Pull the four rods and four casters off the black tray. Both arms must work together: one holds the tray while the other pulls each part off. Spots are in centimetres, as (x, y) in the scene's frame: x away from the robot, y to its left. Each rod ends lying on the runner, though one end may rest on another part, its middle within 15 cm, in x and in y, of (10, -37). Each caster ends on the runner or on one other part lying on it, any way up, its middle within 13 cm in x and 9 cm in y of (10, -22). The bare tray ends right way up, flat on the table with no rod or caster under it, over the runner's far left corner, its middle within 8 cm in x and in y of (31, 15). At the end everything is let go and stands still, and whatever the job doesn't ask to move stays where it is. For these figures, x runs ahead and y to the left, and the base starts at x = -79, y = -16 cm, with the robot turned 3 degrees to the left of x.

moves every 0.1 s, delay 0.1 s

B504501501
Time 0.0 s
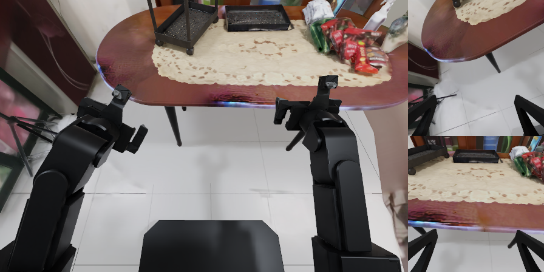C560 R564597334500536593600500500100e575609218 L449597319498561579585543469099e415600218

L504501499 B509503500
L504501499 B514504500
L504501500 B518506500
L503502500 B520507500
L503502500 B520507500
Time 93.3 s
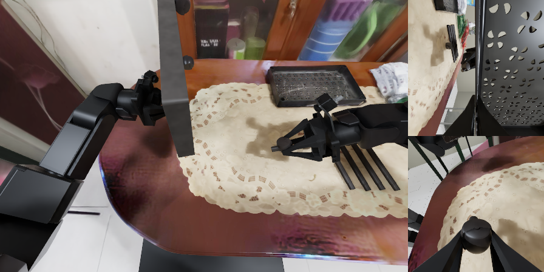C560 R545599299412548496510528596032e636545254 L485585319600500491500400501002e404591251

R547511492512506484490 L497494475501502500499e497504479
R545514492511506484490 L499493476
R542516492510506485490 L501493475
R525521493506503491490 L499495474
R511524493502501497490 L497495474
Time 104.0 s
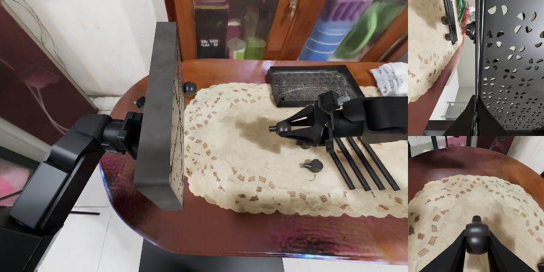C560 R544594307420556522517487598025e636551247 L484584295599502488502400500002e400592232

R527542471485508487490
R515539479490504493490
R507537488494502497490
R504531497497501497490
R502527500
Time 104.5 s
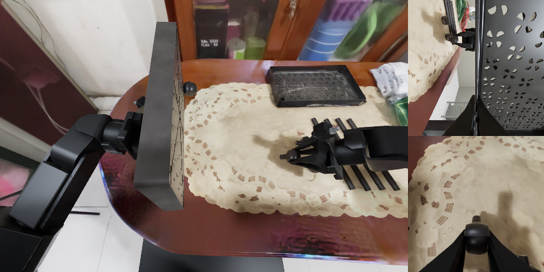C560 R553610297431570518525500597025e639547241 L484584295599502488502400500002e400592232

R500517500
R501514499
R500509499499501500529
R500507499499501500529
R500501499499500499526
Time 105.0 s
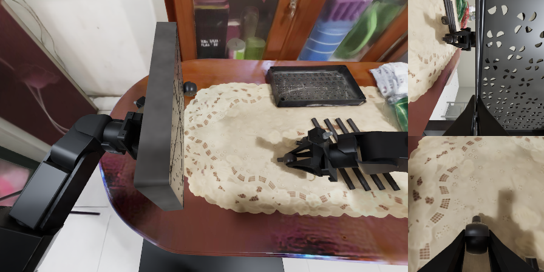C560 R553615297431570519526500597037e638550242 L484584295599502488502400500002e400592232

R500494500499500499507
R495477504500499502510
R491462507501498504510
R476457524505495512506
R462460536506493519500
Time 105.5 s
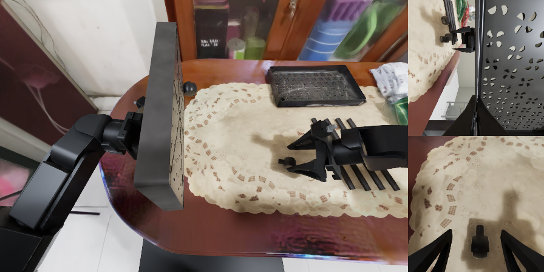C560 R550607297428567515524504597062e637549244 L484584295599502488502400500002e400592232

R451470545504493523500
R452477548503493523500
R456478550502494522500
R457479550502495522500
R456480547502495521500
